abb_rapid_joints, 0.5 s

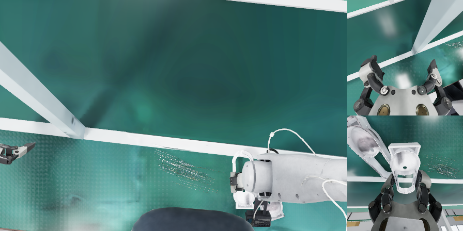R joints 23 -68 -65 -109 -111 -29 -5, 300 -174 72, 0 4 -100, -12 99 4, 59. L joints 103 -69 -136 -112 33 -49 -67, 346 455 251, 74 -29 -61, -36 -93 1, 121. Camera 182 20 1312, 23 3 -97, 12 -99 0
T_ROB_R: MoveAbsJ [23.1,-68.0,-65.2,-109.2,-111.0,-28.5,-5.4], vmax, fine, tool0;
T_ROB_R: g_MoveTo 59.5;
T_ROB_L: MoveAbsJ [102.8,-68.8,-136.5,-111.9,33.4,-48.7,-66.7], vmax, fine, tool0;
T_ROB_L: g_MoveTo 120.6;

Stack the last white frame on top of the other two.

T_ROB_R: MoveAbsJ [27.2,-67.8,-71.5,-115.4,-121.4,-24.1,-6.0], vmax, fine, tool0;
T_ROB_R: g_MoveTo 18.0;
